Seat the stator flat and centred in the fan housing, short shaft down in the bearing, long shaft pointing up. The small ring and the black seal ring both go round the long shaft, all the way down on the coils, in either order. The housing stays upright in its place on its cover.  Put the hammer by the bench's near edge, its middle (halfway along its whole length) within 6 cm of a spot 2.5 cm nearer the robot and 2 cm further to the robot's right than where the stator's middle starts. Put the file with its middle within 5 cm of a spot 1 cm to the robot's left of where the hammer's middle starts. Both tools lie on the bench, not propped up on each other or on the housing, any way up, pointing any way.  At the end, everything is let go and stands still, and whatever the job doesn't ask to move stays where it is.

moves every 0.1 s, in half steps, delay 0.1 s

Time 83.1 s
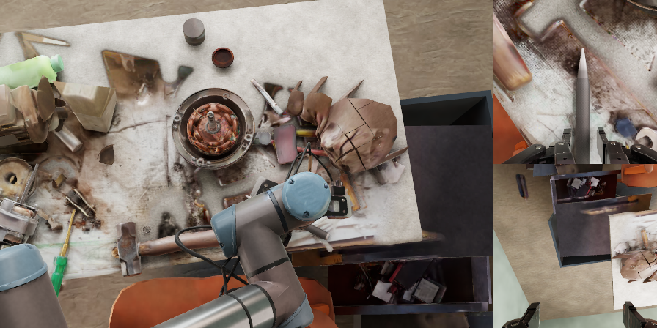C579 R626709268503588548400500506088 L525812283500600501545499589031

L498512498
L498512498
L498510498
L498508498
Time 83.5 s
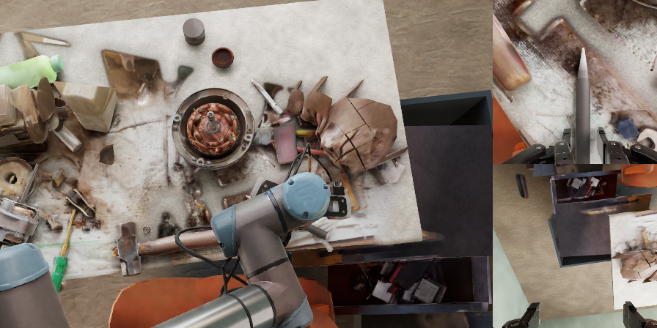C579 R626709268503588548400500506088 L525813283500600501545499589031

L498506498
L498504498
hold
hold
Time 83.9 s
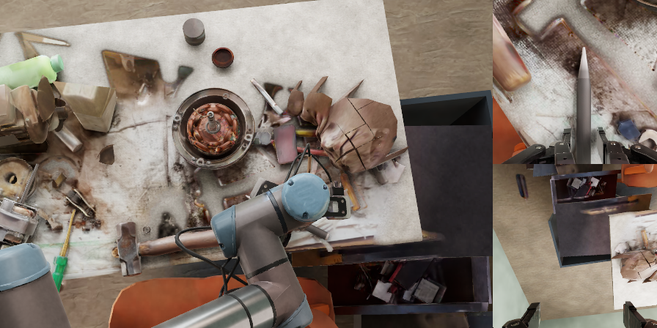C579 R626709268503588548400500506088 L525813283500600500545499589031

hold
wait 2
L502500502500500500468
L502500502500500500468
L502500502500500500468
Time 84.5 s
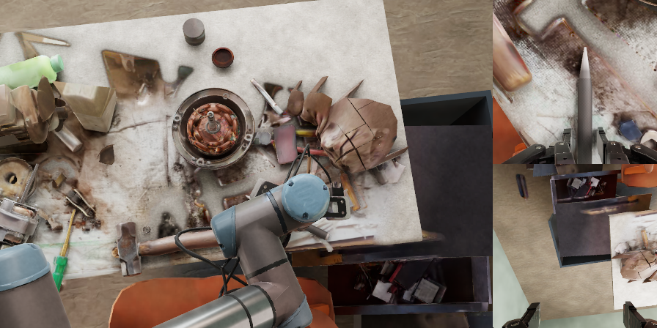C579 R626709268503588548400500506088 L525814283500600500545500589031

hold
L502498502500500500477
L500498500500500500483
L500498500500500500483
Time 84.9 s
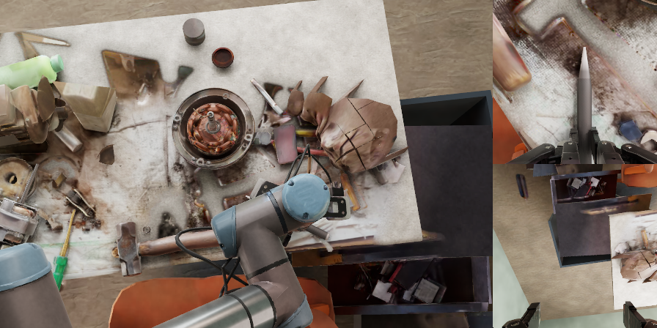C579 R626709268503588548400500506088 L525814283500600500545500589017

L500498500500500500483
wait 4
L500486500
L500474500
L488462513500494500490
L477454525500488500490
L452440551500476500490
L429428572500466500490
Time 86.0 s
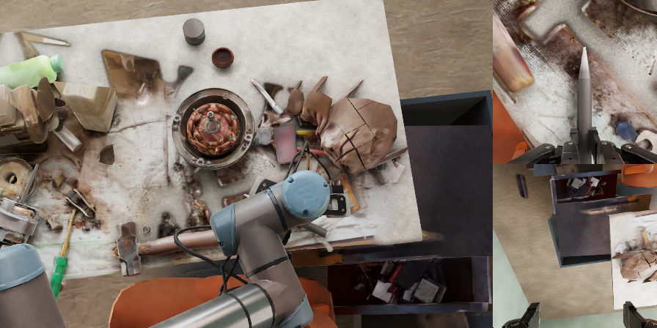C579 R626709268503588548400500506088 L524810284500600500543500590017

L438438561500470500490
L454454547500478500490
L473472527500486498490
L486486514500494498490
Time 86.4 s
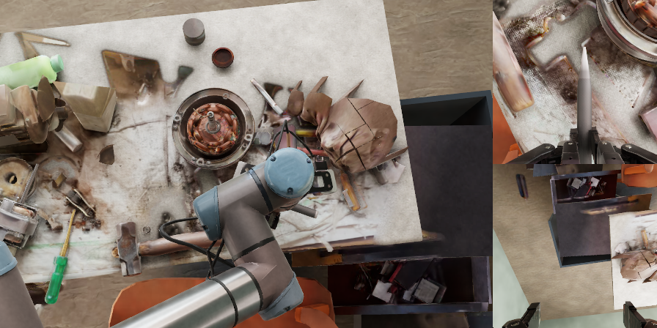C579 R626709268503588548400500506088 L517803291499600500532500595017

L493492507
L496496503
hold
hold
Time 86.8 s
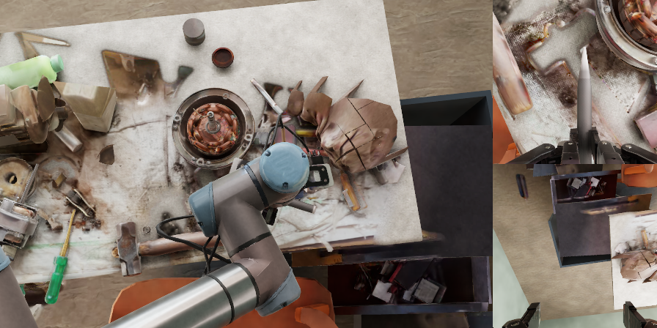C579 R626709268503588548400500506088 L516802292500600500530500595017

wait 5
L500502500500494500490
L495508505500482500490
L491514511500466500490
L484524518500448500490
L477532525500430502490
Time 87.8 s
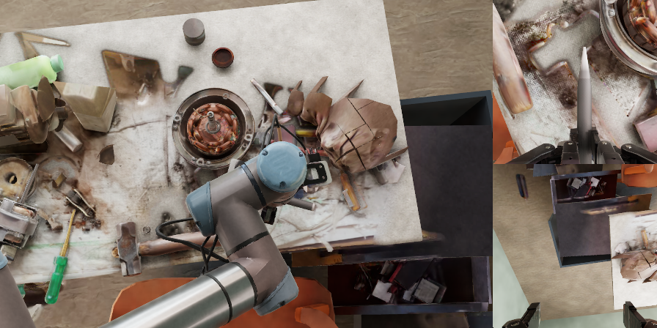C579 R626709268503588548400500506088 L515802293501600500524500597017

L470540529500418502490
L468542530498412502490
L468540528500414502490
L471536525500424500490
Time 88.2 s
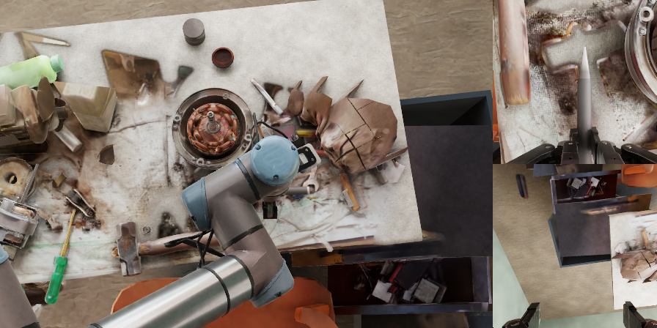C579 R626709268503588548400500506088 L512806296500600500493500600017

L478530519500442500490
L484522512500462500490
L491514507500478500490
L496510503500488500490
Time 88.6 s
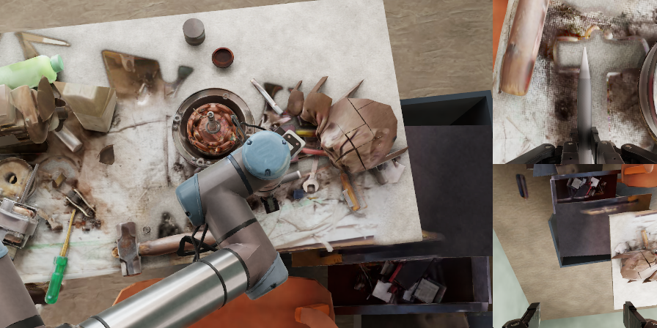C579 R626709268503588548400500506088 L509809299500600500467500594017

L498506502500494502490
L498506500
L500504500
hold
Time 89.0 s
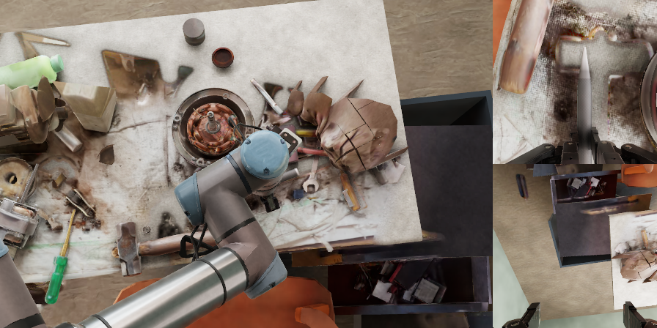C579 R626709268503588548400500506088 L509810299500600500463500593017

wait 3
L502508500
L500514500
L500518500
L500520500
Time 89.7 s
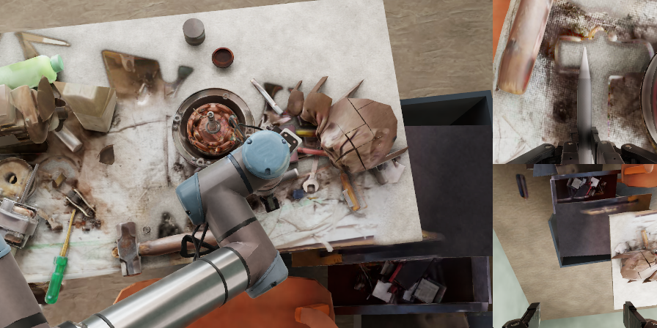C579 R626709268503588548400500506088 L509811299499600500463499593017

L500518500
L498516498
L498512498
L498508498
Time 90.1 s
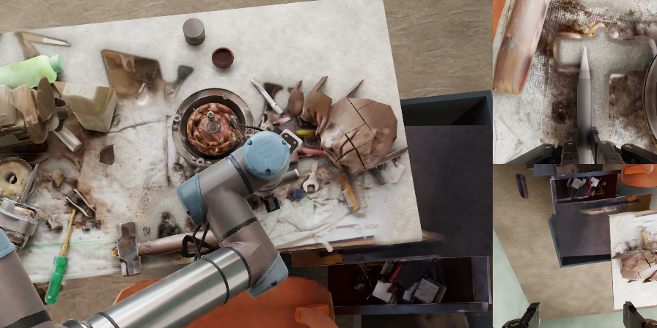C579 R626709268503588548400500506088 L509813299499600500463499593017

L498504498500500500515
L498504498500500500515
L500502498500500500515
L500502500500500500515
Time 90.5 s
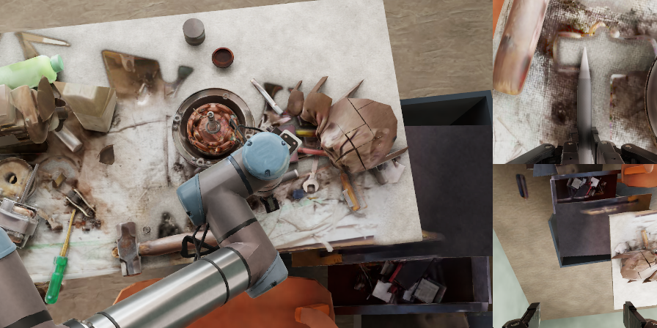C579 R626709268503588548400500506088 L509813299499600500463499593017

L500500500498500500515
hold
hold
hold
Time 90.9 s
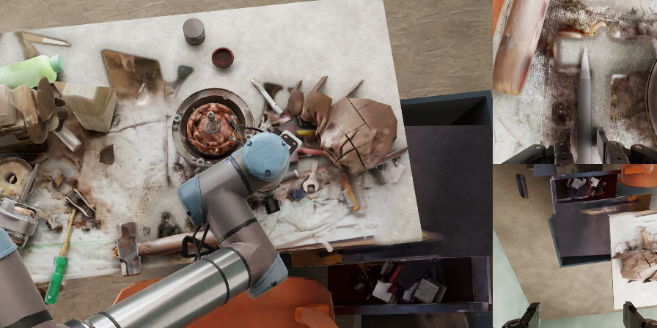C579 R626709268503588548400500506088 L509814299499600500463500593032

hold
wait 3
L500476500
L500450500
L500434500
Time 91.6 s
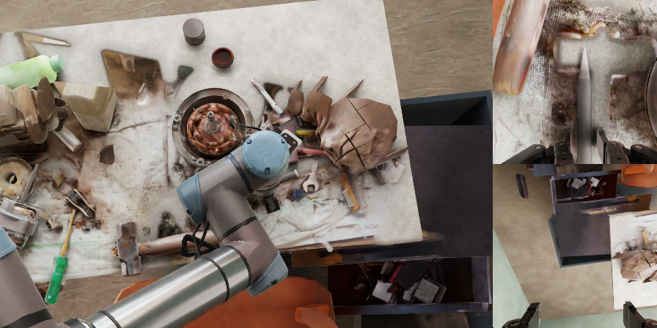C579 R626709268503588548400500506088 L509813299499600499463500593032

L502420500
L500400500
L500382500
L500366500
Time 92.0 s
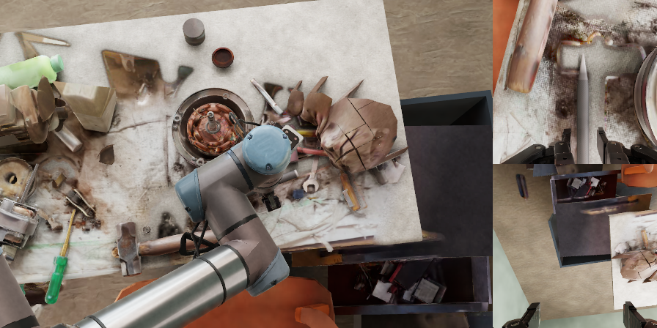C579 R626709268503588548400500506088 L509804299499600499463500593032

L500354500
L500348500
L500346500
L500344500
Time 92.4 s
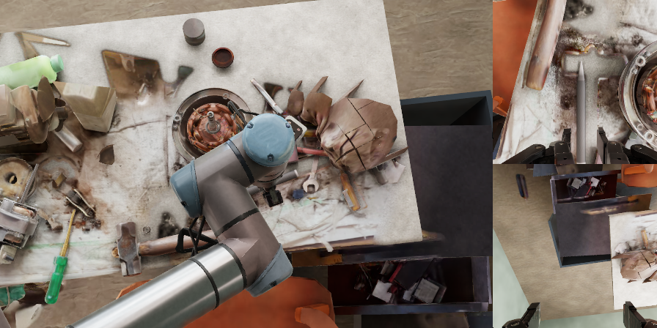C579 R626709268503588548400500506088 L509788299499600499463500593032

L500344500
L500380500
L498418498
L498452498
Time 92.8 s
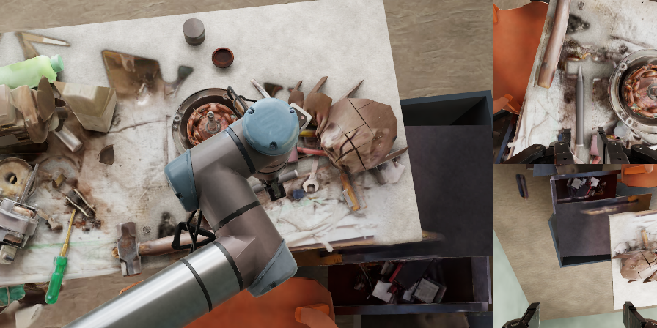C579 R626709268503588548400500506088 L509771299499600499463500593032

L500474498
L500486500
L500492500
L500494500
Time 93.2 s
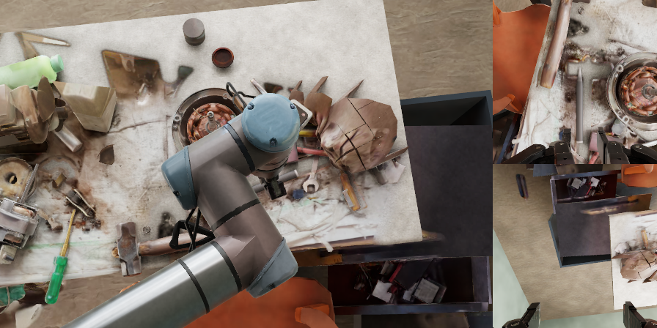C579 R626709268503588548400500506088 L509767299499600499463500593032

L500496500
L500496500
L500496500
L500496500
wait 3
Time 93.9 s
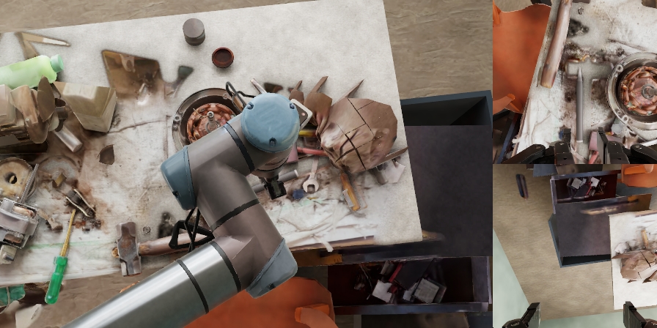C579 R626709268503588548400500506088 L509766299499600499463500593032

hold
hold
hold
hold
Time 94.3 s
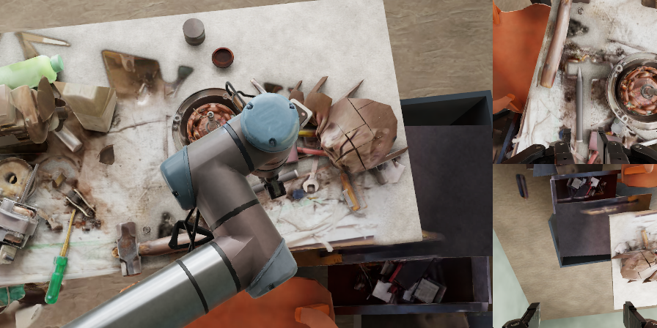C579 R626709268503588548400500506088 L509766299499600500463500593032

hold
hold
hold
hold
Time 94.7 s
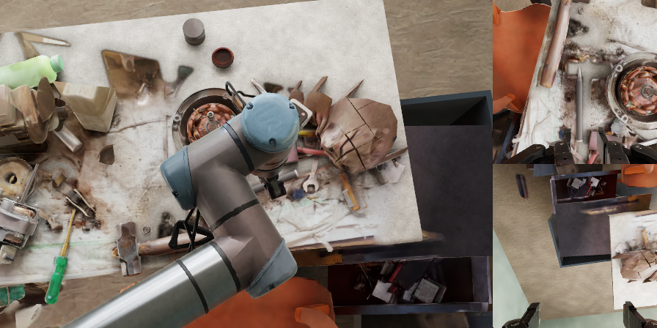C579 R626709268503588548400500506088 L509766299500600500463500593032

done
